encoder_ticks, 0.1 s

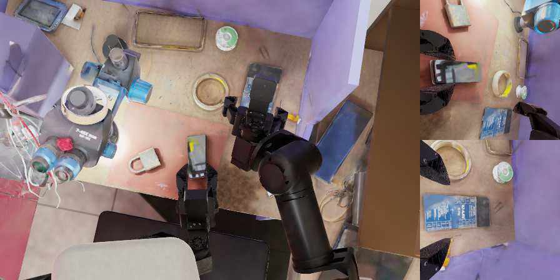R joints -18 -19 25 -102 -70 54 -60, 505 -136 66, 57 -4 -82, -6 -100 1, 92. L joints 7 5 -56 -94 26 5 70, 328 -23 25, 80 18 -57, 22 -98 0, 40. Camera 197 -81 1254, 16 3 -99, 19 -98 0
1849,1835,2335,891,1251,2664,1362,92,2130,2104,1407,979,2346,2103,2847,40

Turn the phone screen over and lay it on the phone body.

1849,1835,2335,891,1251,2664,1362,92,2132,2105,1406,985,2346,2098,2845,0
